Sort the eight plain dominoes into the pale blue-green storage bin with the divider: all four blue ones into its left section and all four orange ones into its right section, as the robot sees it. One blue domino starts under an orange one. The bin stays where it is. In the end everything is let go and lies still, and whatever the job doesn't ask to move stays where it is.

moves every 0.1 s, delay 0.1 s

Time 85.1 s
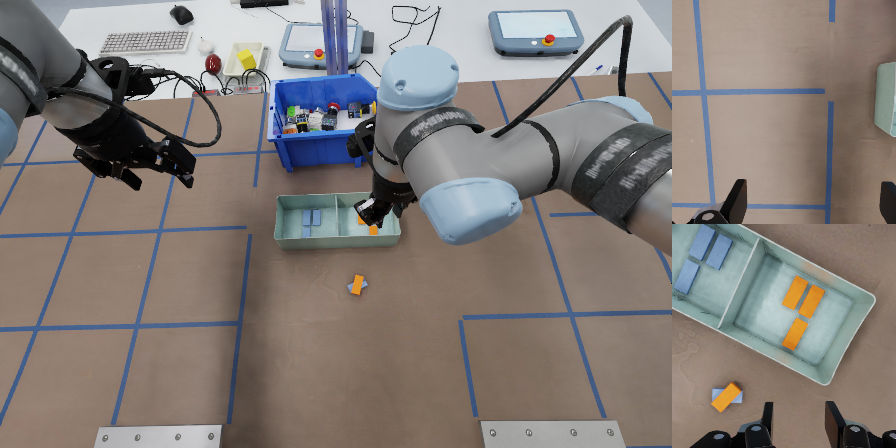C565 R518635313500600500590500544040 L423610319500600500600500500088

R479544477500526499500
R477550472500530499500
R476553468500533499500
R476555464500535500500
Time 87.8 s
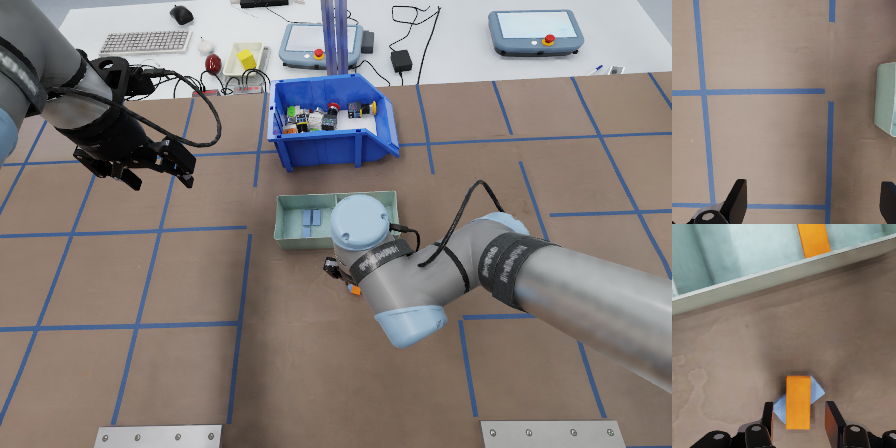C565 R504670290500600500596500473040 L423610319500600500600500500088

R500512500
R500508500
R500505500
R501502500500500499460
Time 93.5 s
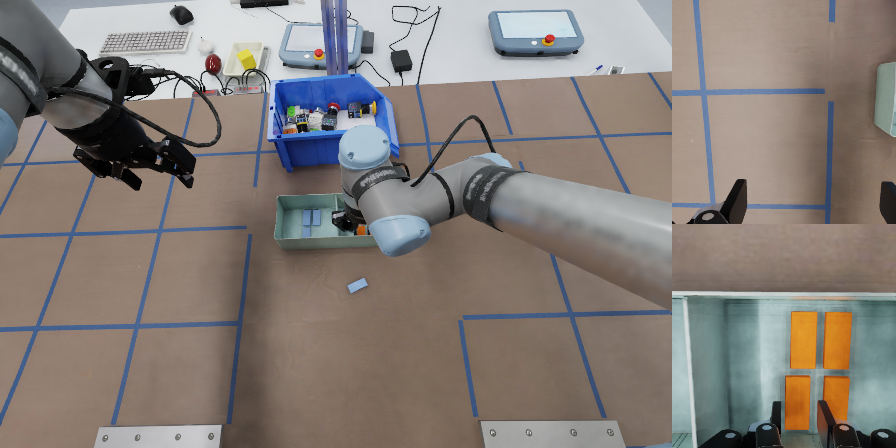C565 R508669322501600499600499502029 L423610319500600500600500500088

R497428480501509500511
R495427469501517500511
R494439462501523500511
R495451459500525500511
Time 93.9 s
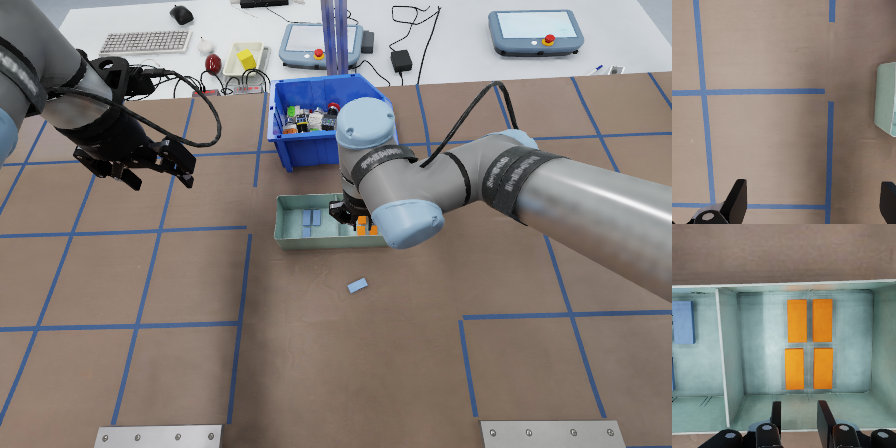C565 R507651317500600500600499493035 L423610319500600500600500500088

R496466464500522500500
R497477471500518500500
R497486480500512500500
R498492488500508500500
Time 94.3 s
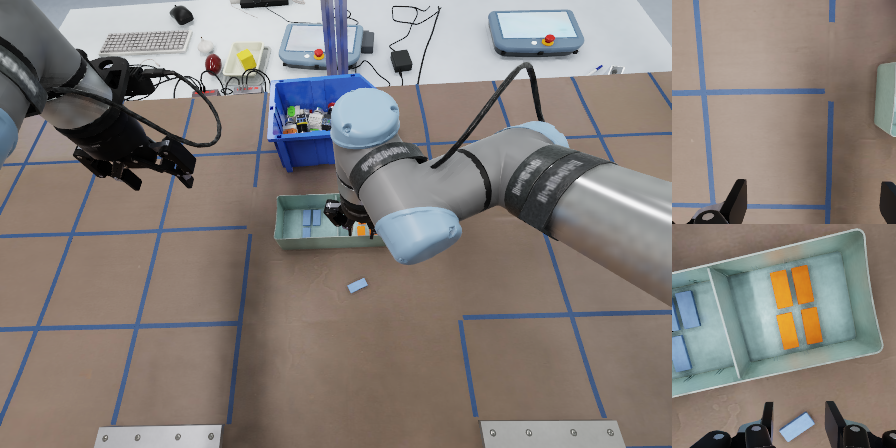C565 R507643310501600500597499477040 L423610319500600500600500500088

R498496493500504500500
R499498496
R499499498
hold
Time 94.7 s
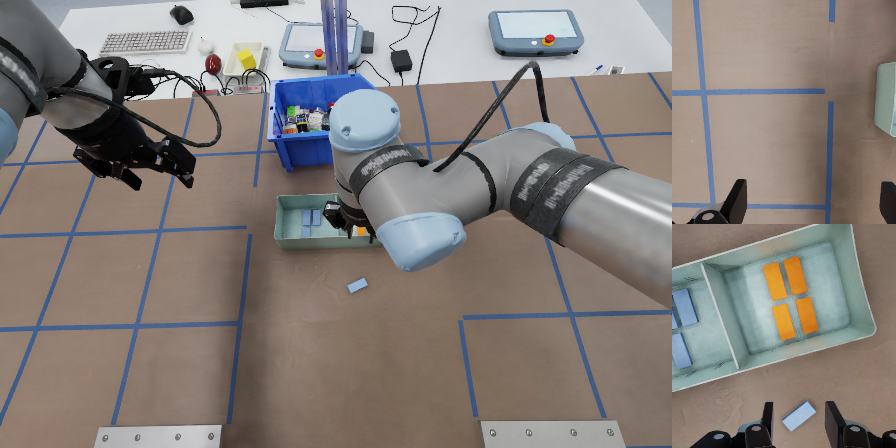C565 R506642307501600500596499472040 L423610319500600500600500500088

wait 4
R500501500500501500500
R499506498500505500500
R498512495500510500500
R497520491500517500500
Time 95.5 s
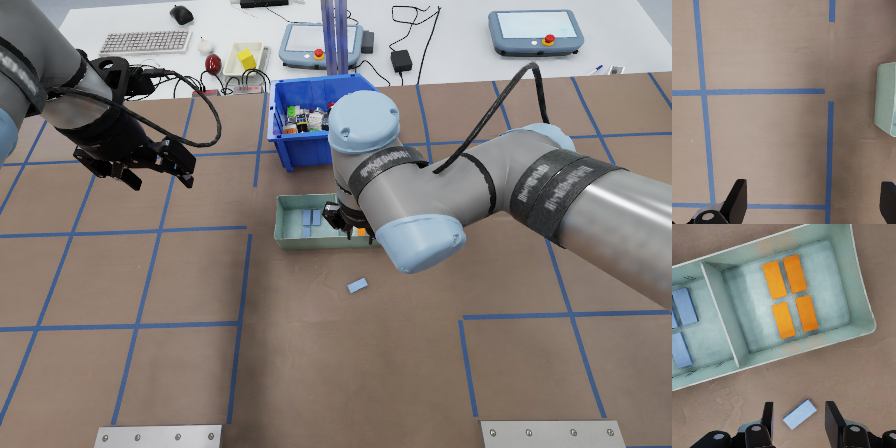C565 R506642307500600500595499470040 L423610319500600500600500500088

R497528486500523500500
R496535482500529500500
R496540479500533500500
R496543476500537500500
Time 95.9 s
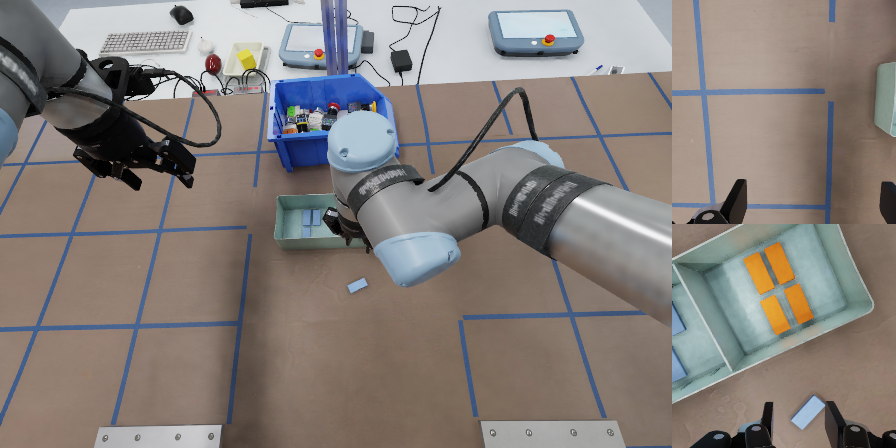C565 R505649303500600500587500451040 L423610319500600500600500500088

R497544474500538500500
R498543473500539500500
R499542473500538500500
R499538474500535500500
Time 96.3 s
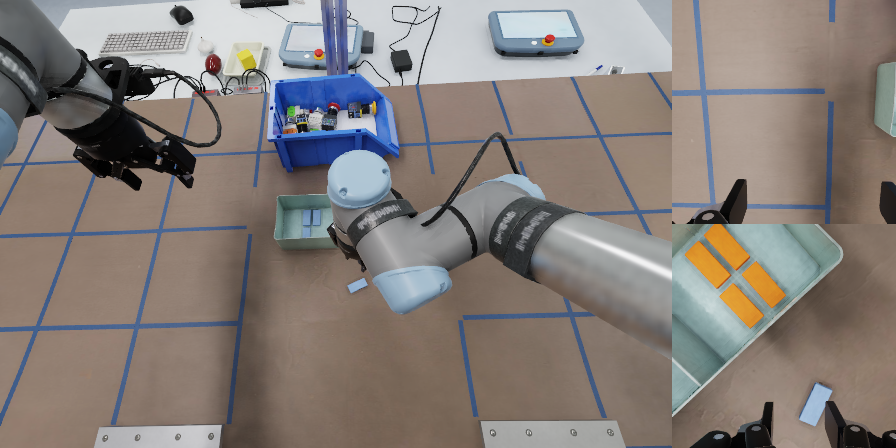C565 R504659297500600500568500426040 L423610319500600500600500500088

R500534476500532500500
R500528479500526500500
R500521484500520500500
R500514490500513500500
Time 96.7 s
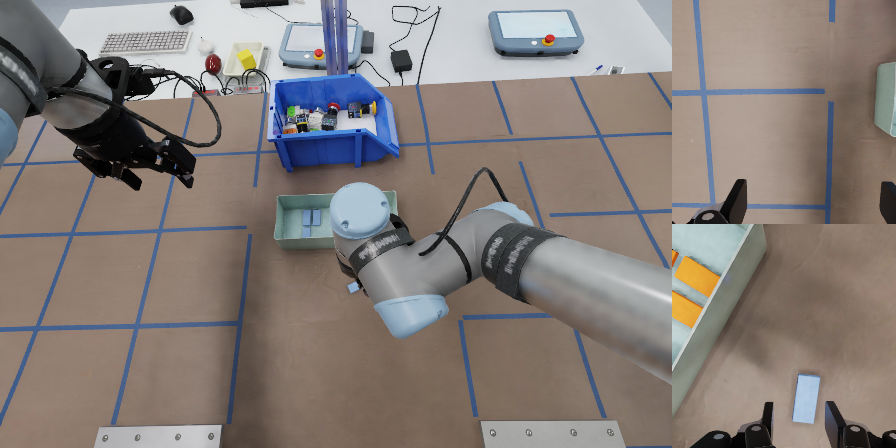C565 R504666292500600500547500412040 L423610319500600500600500500088

R500509494500507500500
R501505497499504500500
R501503498
R501502499
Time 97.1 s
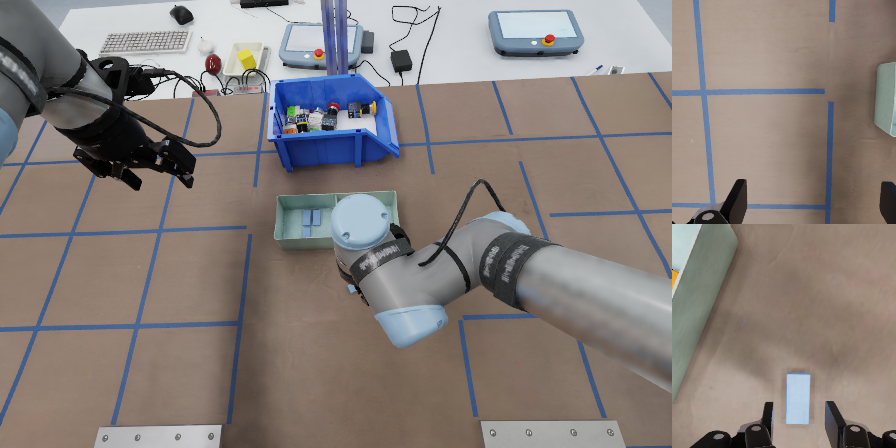C565 R504668290500600500541500409040 L423610319500600500600500500088

R501502499
hold
hold
hold
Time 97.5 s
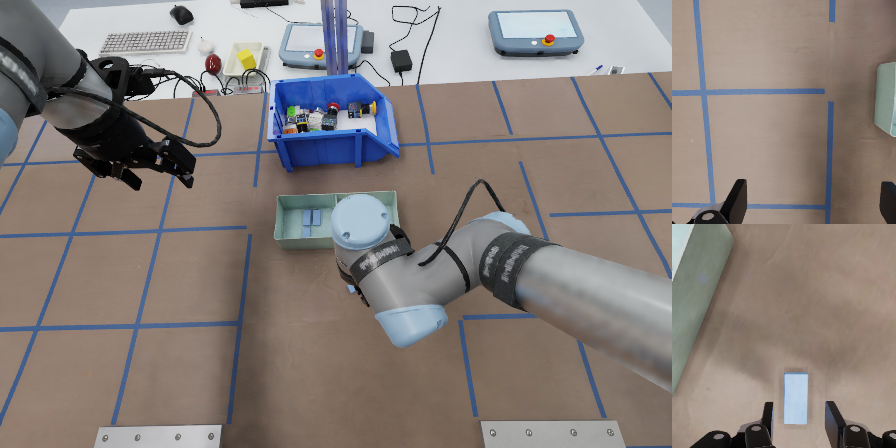C565 R504669290500600499541499409040 L423610319500600500600500500088

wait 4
R499505501
R500511501
R500515501
R500518501
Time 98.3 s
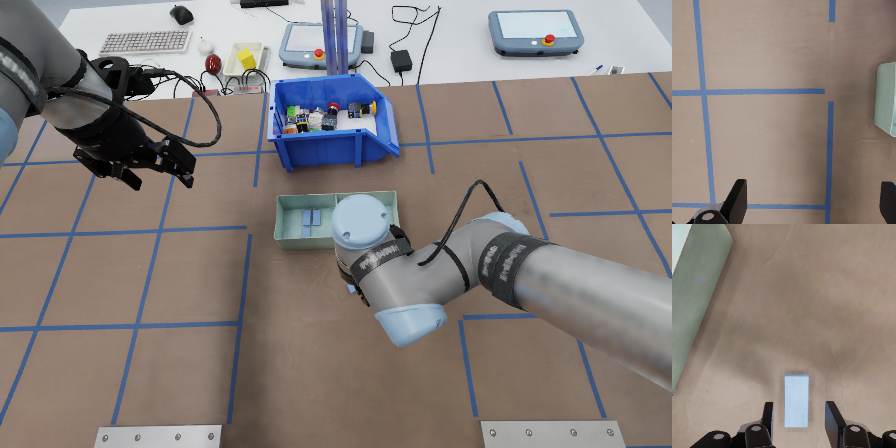C565 R504670290500600499541500409040 L423610319500600500600500500088

R500515500
R500512500
R500508499
R500505499
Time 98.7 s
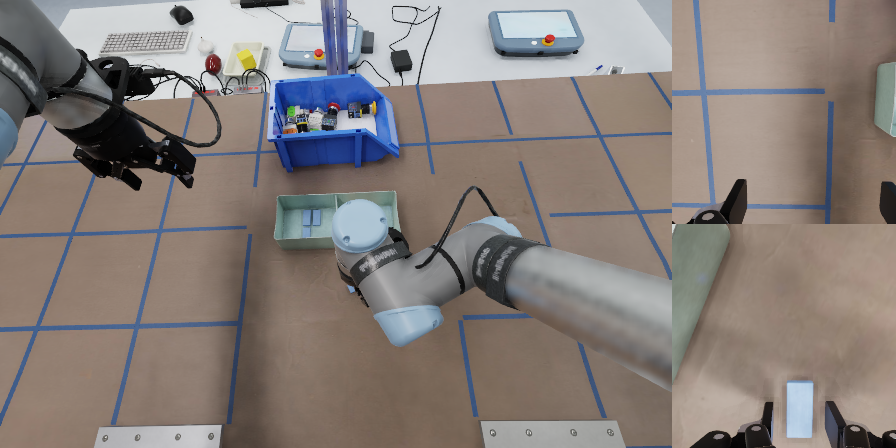C565 R504674291500600499541500409040 L423610319500600500600500500088

R500503499500500500460
R500502499500500500460
R500501499500500500460
hold
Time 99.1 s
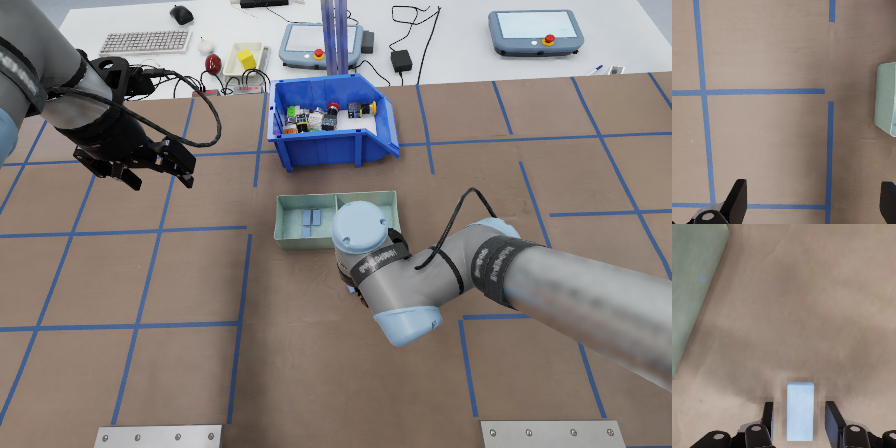C565 R504674291500600500541500409035 L423610319500600500600500500088

R500495499500497500471
R500490499500494500482
R499474502500485500482
R497458505501478500482
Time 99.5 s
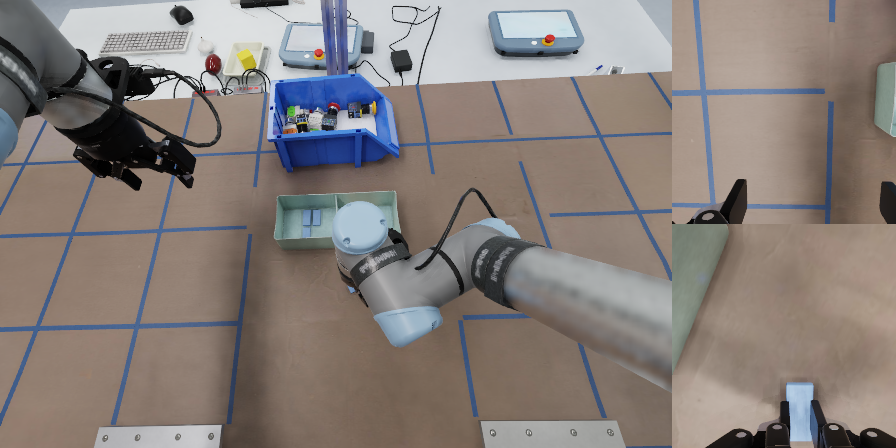C565 R504674290500600499543499410018 L423610319500600500600500500088

R491445517501472500490
R486436526501468500490
R479437539501466500490
R474440548501465500490
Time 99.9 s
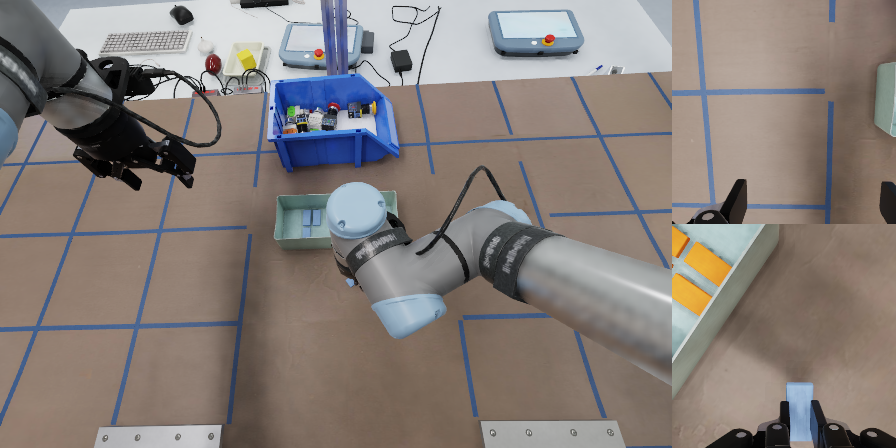C565 R502661294500600500563499423018 L423610319500600500600500500088

R470444556500465500490
R468448560500465500490
R468453560500465500490
R468455560500465500490
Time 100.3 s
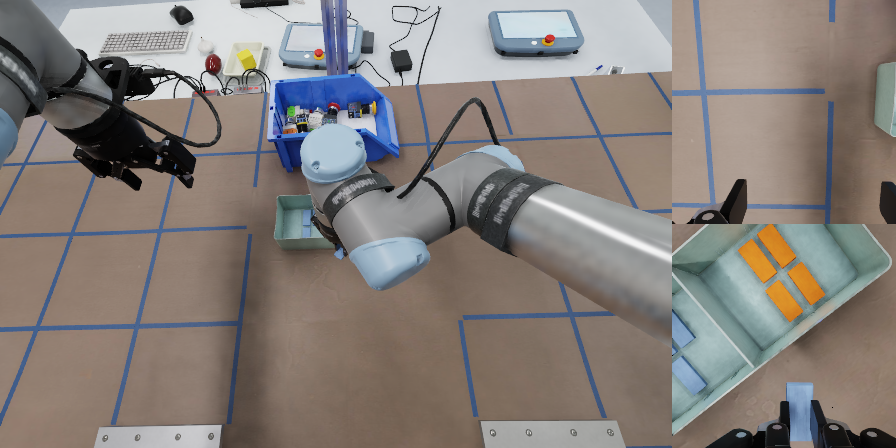C565 R495648308500600500583500444018 L423610319500600500600500500088

R471461553500467500490
R475466546500469500490
R481474535500475500490
R485481526500480500490
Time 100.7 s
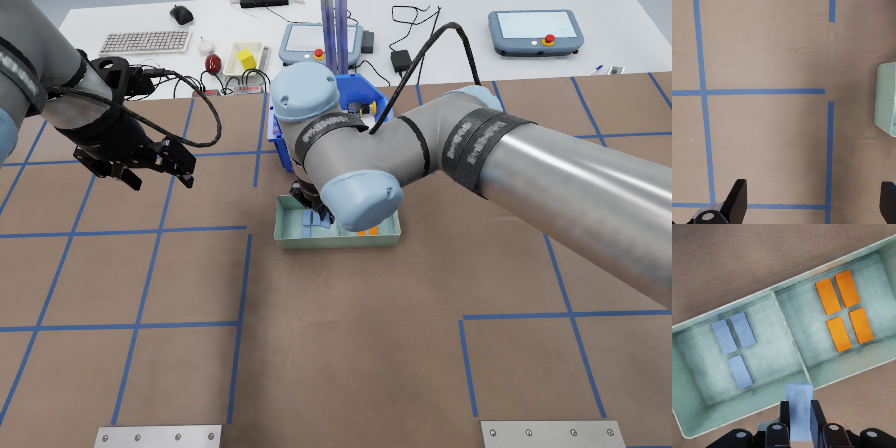C565 R489639320500600500595500469018 L423610319500600500600500500088

R490487516500487500490
R494492509500492500490
R497495505500496500490
R498497502
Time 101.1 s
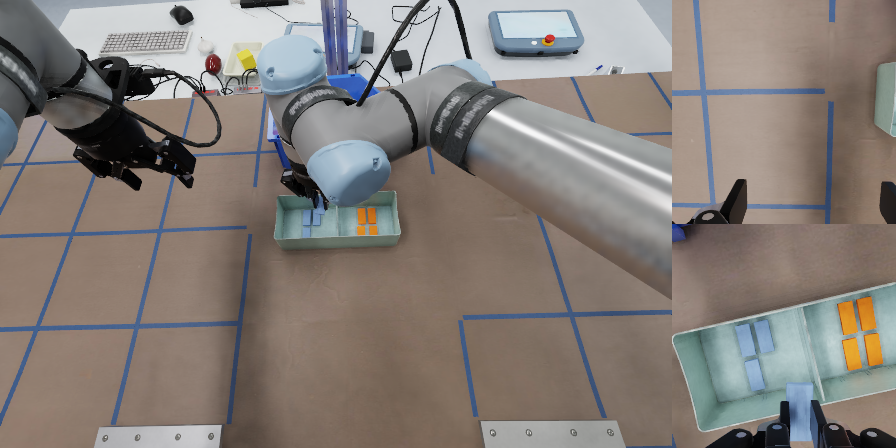C565 R486637324500600500598500479018 L423610319500600500600500500088

R499498501
R499498501
hold
hold
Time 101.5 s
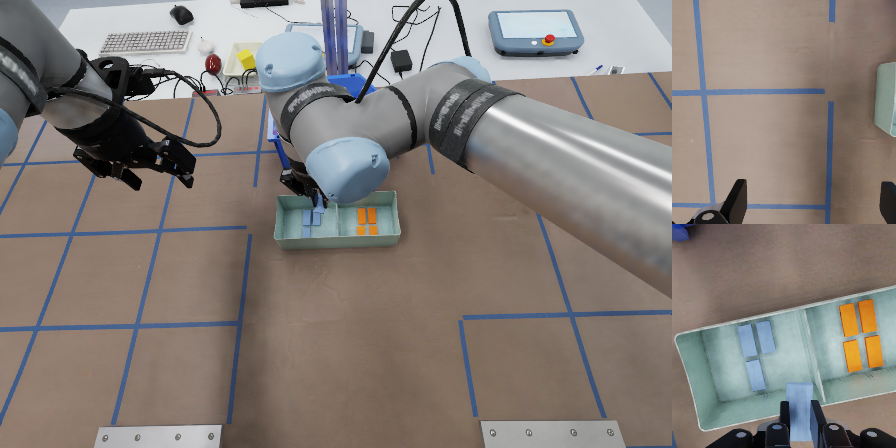C565 R486636324500600500598500479018 L423610319500600500600500500088

hold
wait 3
R494523500500496500490
R483572499500487500490
R474619493500478500490
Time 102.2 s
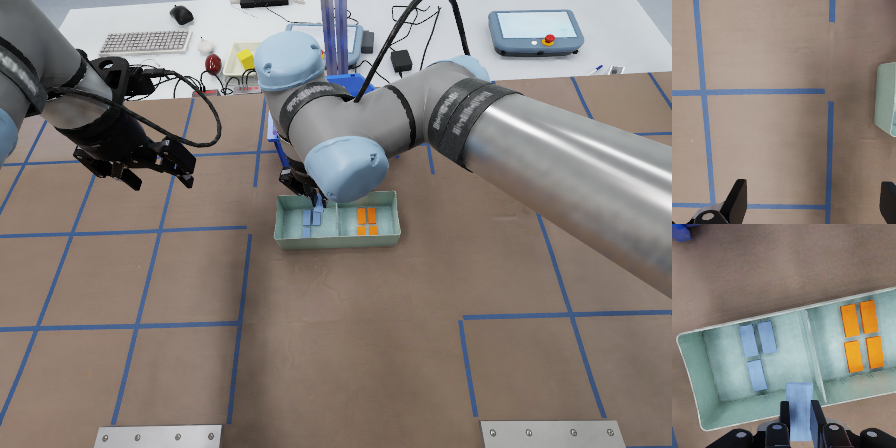C565 R486637324500600500598500480018 L423610319500600500600500500088

R477609492500480500490
R480606488500481500490
R488572489500487500490
R493546492500492500490
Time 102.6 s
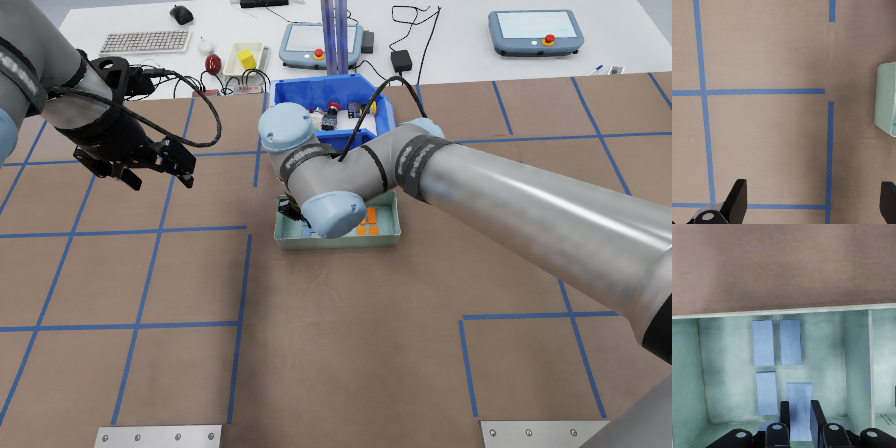C565 R479665323500600500600500498018 L423610319500600500600500500088

R497526495500496500490
R499513497
R500507498
R500504498
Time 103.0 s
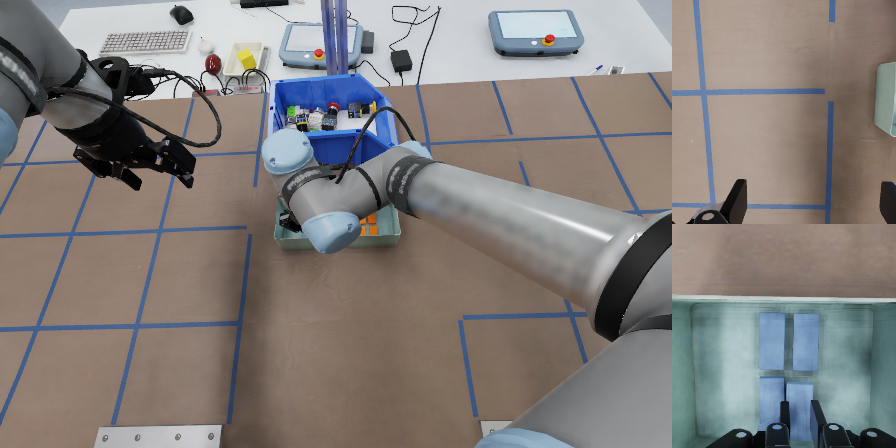C565 R479671322500600500600500501018 L423610319500600500600500500088

R500502499
hold
hold
hold
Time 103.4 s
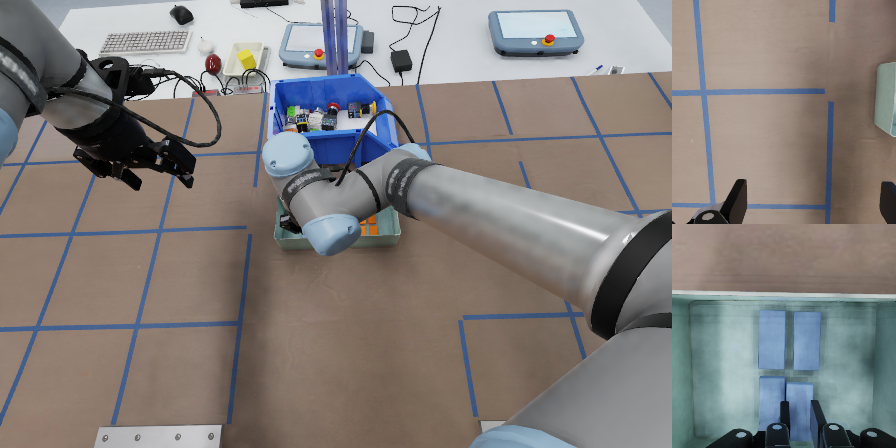C565 R479672322500600500600500501018 L423610319500600500600500500088

hold
R500499500500500500514
R500499500500500500511
R500499500500500500511
R500499500500500500511
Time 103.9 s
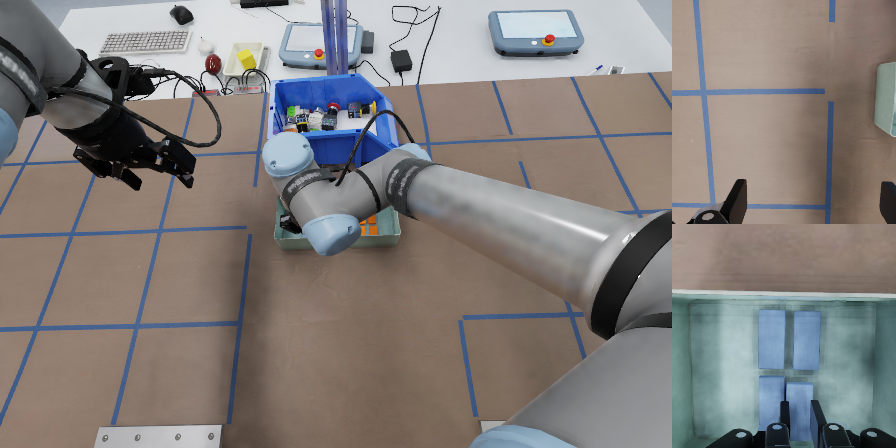C565 R479672321500600500600500501019 L423610319500600500600500500088

R500487501500500500510
R500476501
R500456501
R500439501
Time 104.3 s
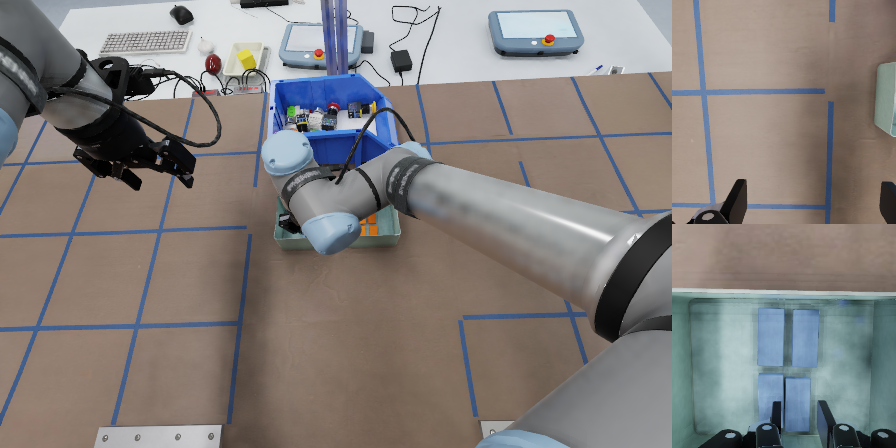C565 R479669321500600500600500501029 L423610319500600500600500500088

R506429496
R512423492
R524426484500500500540
R535431477500500500540
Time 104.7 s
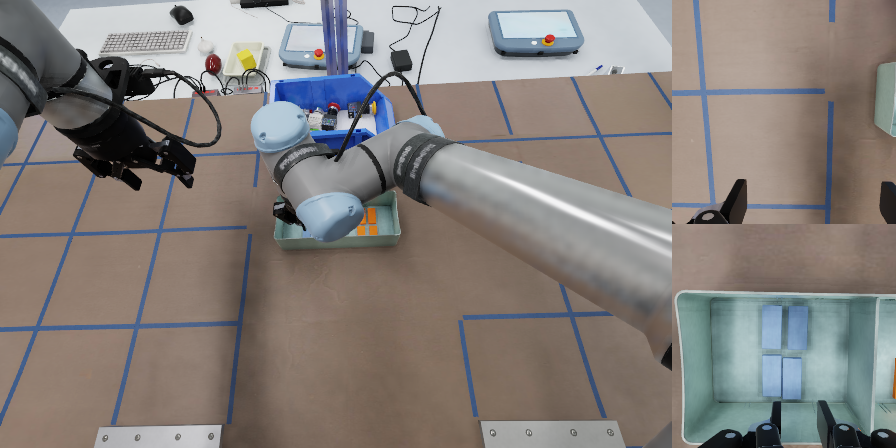C565 R480654320500600500600500502029 L423610319500600500600500500088

R543440471500500500540
R548449466500500500540
R545458468500500500540
R541466471500500500534
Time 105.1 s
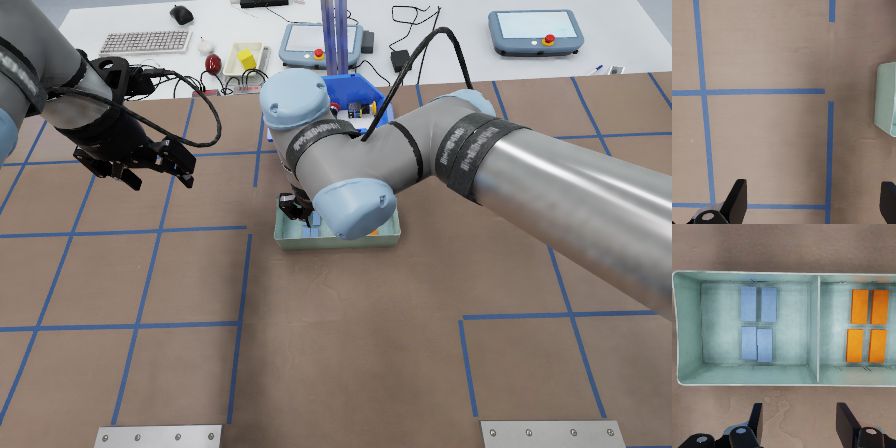C565 R490638313500600500600500502069 L423610319500600500600500500088

R532475478500500500520
R524482483500500500520
R516489489500500500514
R510493494
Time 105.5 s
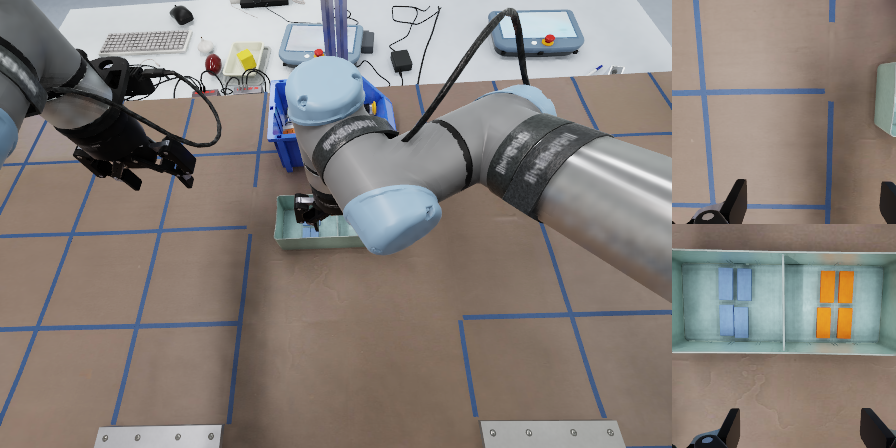C565 R497632308501600499600499502089 L423610319500600500600500500088

R506496497
R503498499
R502499500
hold
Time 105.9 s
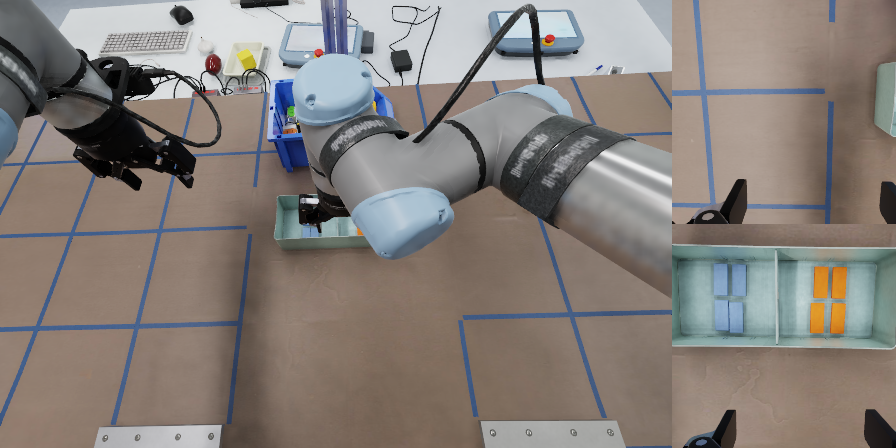C565 R499631307501600499600499502089 L423610319500600500600500500088

hold
hold
hold
hold
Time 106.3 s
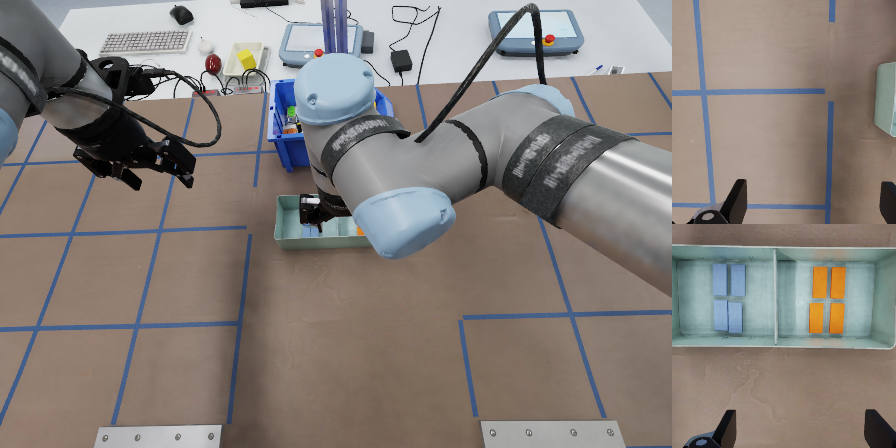C565 R499631307501600499600499502089 L423610319500600500600500500088

hold
hold
hold
hold
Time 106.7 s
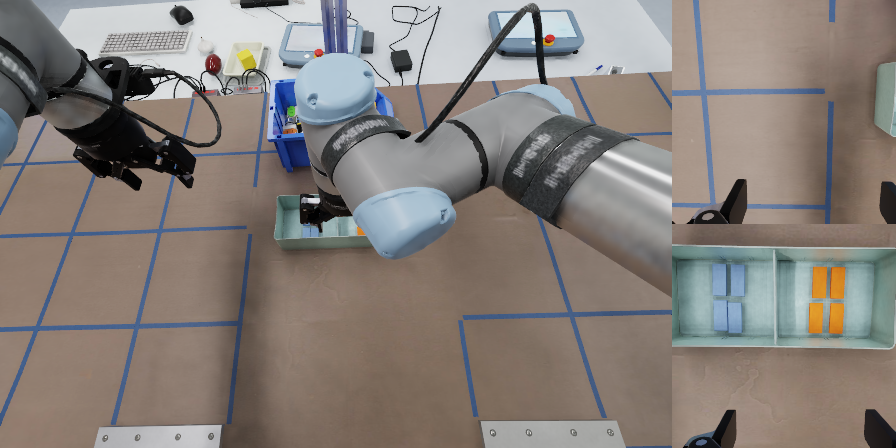C565 R499631307501600499600499502089 L423610319500600500600500500088

hold
hold
hold
hold
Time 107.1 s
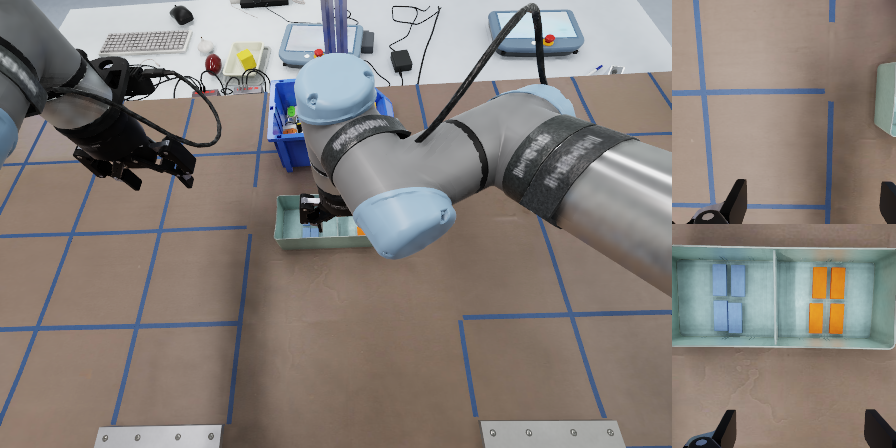C565 R499631307500600500600500502089 L423610319500600500600500500088

done
